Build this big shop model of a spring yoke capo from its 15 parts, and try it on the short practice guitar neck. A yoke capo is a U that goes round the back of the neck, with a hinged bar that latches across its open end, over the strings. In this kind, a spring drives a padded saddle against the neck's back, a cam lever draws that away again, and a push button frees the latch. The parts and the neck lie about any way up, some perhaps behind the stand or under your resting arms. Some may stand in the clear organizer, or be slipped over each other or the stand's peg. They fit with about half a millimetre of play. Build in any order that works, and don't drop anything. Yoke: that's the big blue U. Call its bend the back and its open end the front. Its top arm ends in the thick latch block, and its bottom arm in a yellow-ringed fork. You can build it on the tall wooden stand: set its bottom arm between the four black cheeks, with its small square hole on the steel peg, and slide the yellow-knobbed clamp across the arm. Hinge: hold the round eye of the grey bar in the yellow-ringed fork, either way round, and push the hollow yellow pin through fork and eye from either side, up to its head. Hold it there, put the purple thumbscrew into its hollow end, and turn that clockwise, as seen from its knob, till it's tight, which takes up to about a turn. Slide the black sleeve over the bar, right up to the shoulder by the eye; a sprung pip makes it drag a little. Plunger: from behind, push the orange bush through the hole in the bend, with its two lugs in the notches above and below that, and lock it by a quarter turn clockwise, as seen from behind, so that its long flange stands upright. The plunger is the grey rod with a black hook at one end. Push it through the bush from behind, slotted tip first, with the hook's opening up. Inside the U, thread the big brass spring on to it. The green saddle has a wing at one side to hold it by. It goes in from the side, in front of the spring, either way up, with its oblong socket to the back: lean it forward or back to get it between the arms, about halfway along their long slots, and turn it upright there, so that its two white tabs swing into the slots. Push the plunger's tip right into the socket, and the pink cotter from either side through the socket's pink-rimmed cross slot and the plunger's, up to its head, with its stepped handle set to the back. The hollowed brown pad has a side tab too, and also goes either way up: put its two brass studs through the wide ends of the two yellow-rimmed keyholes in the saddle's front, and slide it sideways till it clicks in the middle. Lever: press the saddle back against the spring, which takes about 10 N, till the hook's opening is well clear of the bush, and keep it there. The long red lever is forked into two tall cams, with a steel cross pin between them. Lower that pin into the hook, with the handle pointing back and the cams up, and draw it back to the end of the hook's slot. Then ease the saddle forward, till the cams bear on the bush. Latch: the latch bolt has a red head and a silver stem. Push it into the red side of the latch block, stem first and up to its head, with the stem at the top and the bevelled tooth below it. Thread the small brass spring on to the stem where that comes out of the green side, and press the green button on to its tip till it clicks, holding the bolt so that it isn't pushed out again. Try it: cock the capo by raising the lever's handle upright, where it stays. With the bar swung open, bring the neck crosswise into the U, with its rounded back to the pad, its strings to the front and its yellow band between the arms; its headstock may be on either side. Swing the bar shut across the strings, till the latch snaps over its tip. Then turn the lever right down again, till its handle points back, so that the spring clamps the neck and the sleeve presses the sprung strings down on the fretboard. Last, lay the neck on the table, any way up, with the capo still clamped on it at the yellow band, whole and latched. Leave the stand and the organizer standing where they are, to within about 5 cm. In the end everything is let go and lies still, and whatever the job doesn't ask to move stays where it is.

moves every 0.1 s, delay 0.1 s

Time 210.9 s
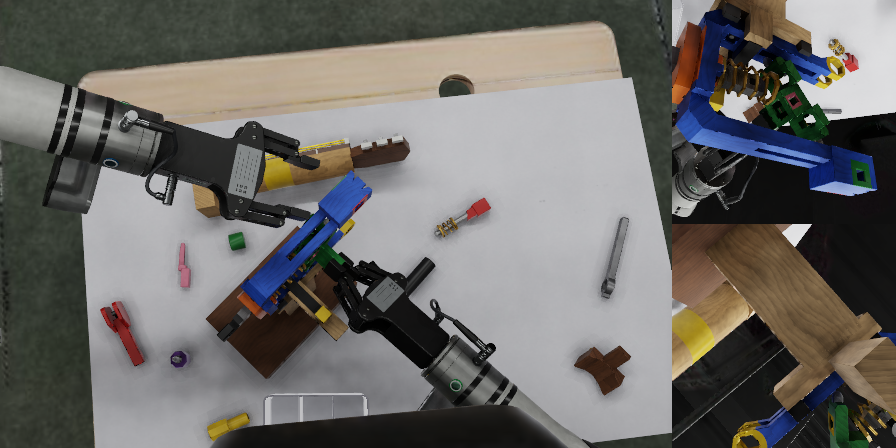C579 R502702279425505566446437444009e580653200 L497674292588544485516501599044e424627252

hold
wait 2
R499500499503500497493
R499500498506500494493
R498500499506500494493
R498501499505499495493
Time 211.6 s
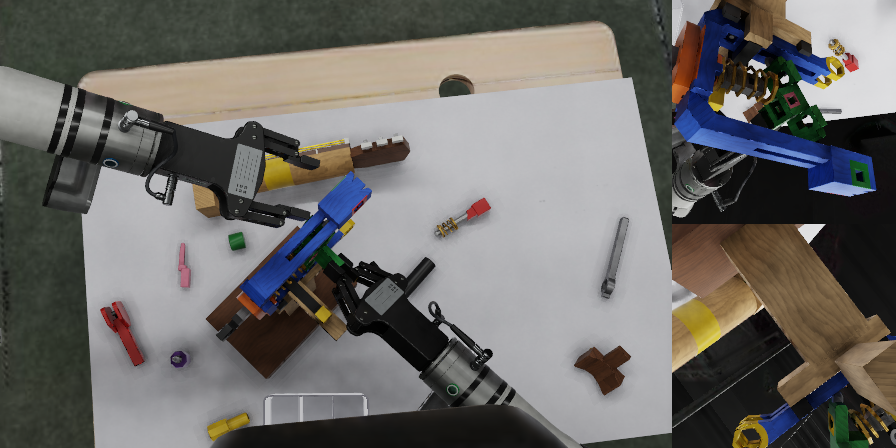C579 R502702279426506567442444441009e579653199 L497674292588544485516501599044e424627252

R499500499505499495493
R499500499505500495493
R499501499505500495493
R499501499505500495493
R499500499505500495493
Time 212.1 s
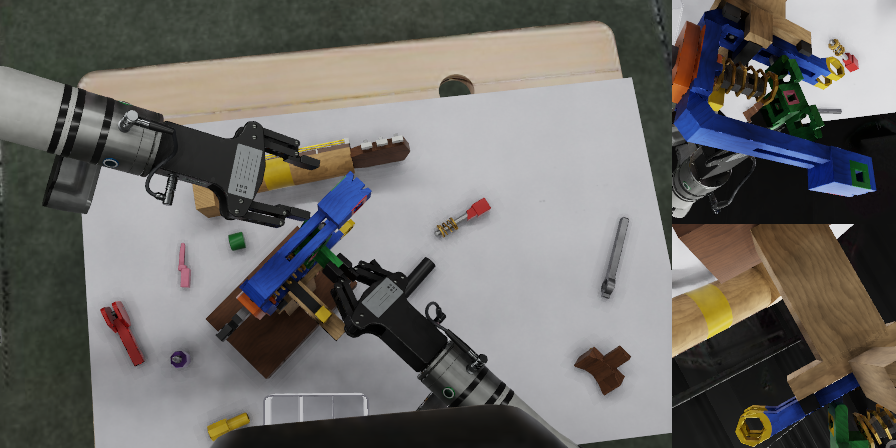C579 R502702279427506568437456436009e578653198 L497674292588544485516501599044e424627252

R499499499506499494493e504500501
R500500500508499492493e504500501
R501501500510500491493
R500501500511500490493
R500500501511500490493
